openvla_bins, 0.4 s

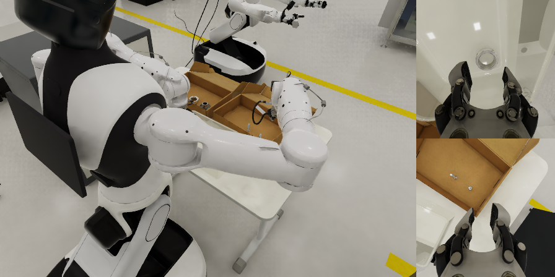R 279 -78 1093, 9 25 96, 99 11 -12, 33. L -114 -1 1193, 6 83 55, -75 40 -53, 64. Camera 879, 0 -72 -69

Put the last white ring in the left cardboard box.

128 128 128 128 128 128 69 128 139 136 128 128 128 132
